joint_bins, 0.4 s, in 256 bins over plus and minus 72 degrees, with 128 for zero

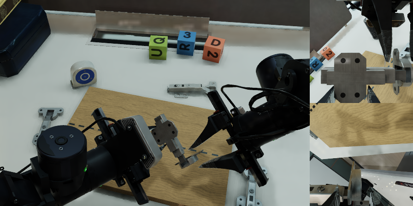R joints 13 99 77 -59 -45 55, 304 -103 134, -9 72 -69, -66 -56 -50, 32. L joints -48 92 35 48 -4 32, 318 -23 150, 71 -68 -18, -67 -56 -49, 32. Camera -29 -67 613, 68 9 -73, 13 -99 0

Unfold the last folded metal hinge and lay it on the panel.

130 128 126 132 128 130 80 128 128 128 128 128 128 0
